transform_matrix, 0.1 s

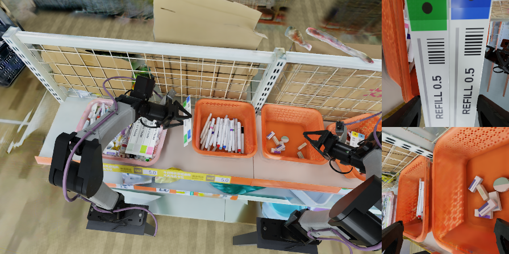R 301 -360 174, 60 62 -50, 3 -65 -76, 81. L 323 99 193, 12 -86 -49, 5 -49 87, 51. Camera -85 47 909, 47 3 -88, 10 -99 2
right matrix: 0.797 0.031 0.604 0.301 -0.442 -0.651 0.617 -0.360 0.412 -0.759 -0.504 0.174; gripper: 0.081
left matrix: 0.992 0.048 0.116 0.323 0.125 -0.487 -0.864 0.099 0.015 0.872 -0.489 0.193; gripper: 0.051

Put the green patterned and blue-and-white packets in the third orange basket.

right matrix: 0.804 0.117 0.583 0.307 -0.446 -0.529 0.722 -0.316 0.392 -0.841 -0.373 0.197; gripper: 0.082
left matrix: 0.999 0.028 0.019 0.331 0.026 -0.308 -0.951 0.051 -0.020 0.951 -0.308 0.197; gripper: 0.045
